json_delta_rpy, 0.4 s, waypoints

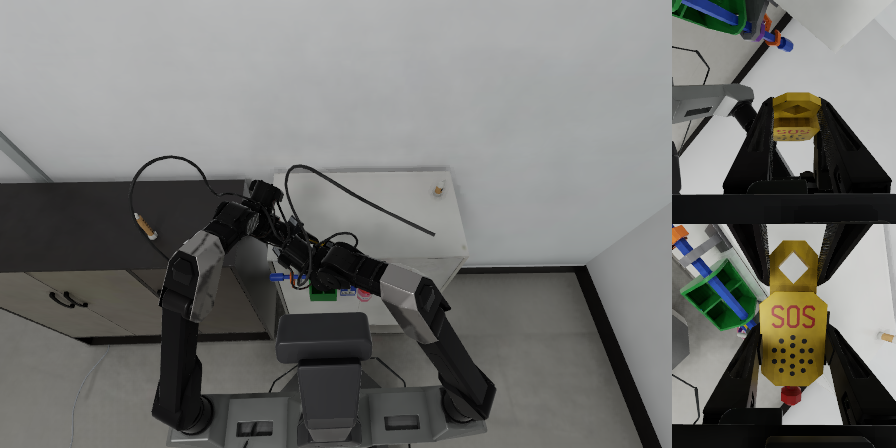R 324 -2 138, 64 -1 -77, 66 -51 55, 47. L 354 33 132, -1 -75 -66, 66 -51 56, 32. Camera -81 -7 958, 52 -3 -86, -4 -100 1

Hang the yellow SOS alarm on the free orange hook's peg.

{"right": {"position": {"x": -0.1, "y": -0.2, "z": -0.1}, "rotation": {"roll": -0.1, "pitch": 0.0, "yaw": 0.0}, "grip": 0.56}, "left": {"position": {"x": -0.1, "y": -0.4, "z": -0.2}, "rotation": {"roll": 0.0, "pitch": -0.1, "yaw": -0.1}, "grip": 0.00}}
